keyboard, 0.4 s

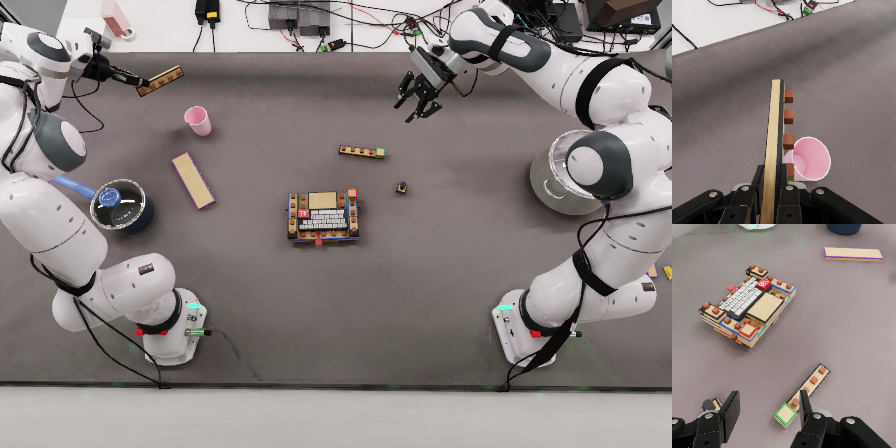R 186 963 694, -59 74 -33, -54 -5 84, 54. L -615 997 838, 60 76 24, 70 -35 -62, 16. Camera 1214, -1 94 34, 100 1 0

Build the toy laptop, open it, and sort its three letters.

R> a43 f9 s12 k4 e1 j4 x1 L> d54 r16 s16 k6 q2 l2 x16
